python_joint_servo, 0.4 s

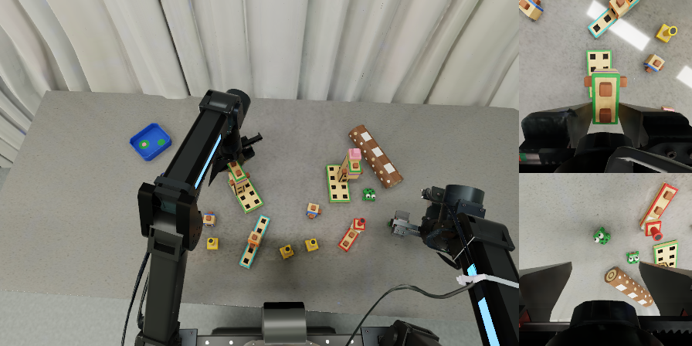R joints -19 72 46 -46 0 0, 246 -334 193, 28 -8 -96, 32 95 1, 79. L joints -17 136 125 -80 2 -44, 433 108 189, -4 -2 -100, -46 89 0, 31. Camera 55 30 936, 43 1 -90, -1 -100 -2
right.servo_j([-0.324, 1.262, 0.810, -0.805, 0.002, 0.002])
right.gripper.move(0.079)
left.servo_j([-0.298, 2.377, 2.188, -1.405, 0.040, -0.775])
left.gripper.move(0.031)

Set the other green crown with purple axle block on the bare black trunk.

left.servo_j([-0.298, 2.382, 2.141, -1.357, 0.031, -0.784])
left.gripper.move(0.000)
